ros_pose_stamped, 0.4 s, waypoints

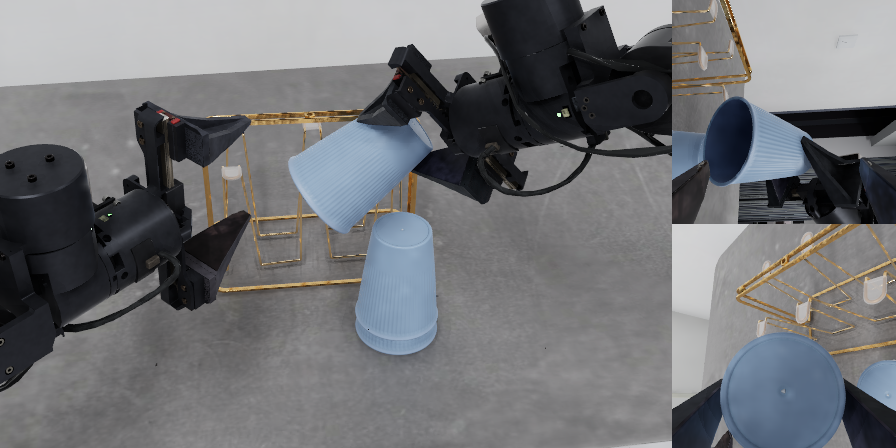R 252 -54 227, 61 60 -52, 0 -66 -75, 65. L 208 79 233, 69 -72 -2, -3 -6 100, 88. Camera -340 74 598, 79 -11 -61, -13 -99 0
right_pose: {position: {x: 0.2517, y: -0.0539, z: 0.2273}, orientation: {x: -0.861, y: 0.135, z: -0.294, w: 0.392}}
right_gripper: {position: 0.0645}
left_pose: {position: {x: 0.2085, y: 0.0787, z: 0.2333}, orientation: {x: 0.672, y: 0.246, z: 0.279, w: 0.640}}
left_gripper: {position: 0.0878}

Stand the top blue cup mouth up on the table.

right_pose: {position: {x: 0.2524, y: -0.0470, z: 0.2337}, orientation: {x: -0.812, y: 0.167, z: -0.280, w: 0.484}}
right_gripper: {position: 0.0243}
left_pose: {position: {x: 0.2065, y: 0.0673, z: 0.2349}, orientation: {x: 0.662, y: 0.250, z: 0.253, w: 0.660}}
